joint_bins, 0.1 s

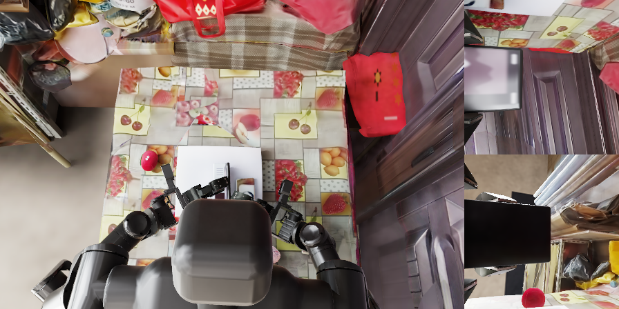R joints 15 -22 20 -91 -83 44 39, 288 4 191, 35 92 16, 7 14 -99, 91. L joints 16 36 -29 -105 97 22 -16, 329 16 195, 52 -85 -8, -7 -13 99, 75. Camera 24 -21 1380, 32 2 -95, 7 -100 0

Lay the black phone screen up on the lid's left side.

129 127 128 128 128 128 128 233 128 128 128 128 128 128 128 81
